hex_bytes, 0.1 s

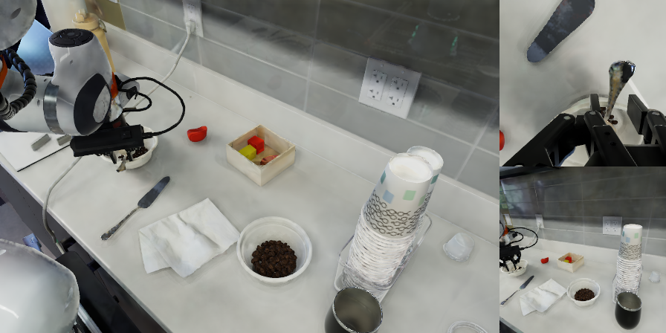R -310 600 664, -4 97 22, -97 1 -23, 34. Camera 695, 0 69 72, 100 0 0

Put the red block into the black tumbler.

7E37BC7EB8068018539C1
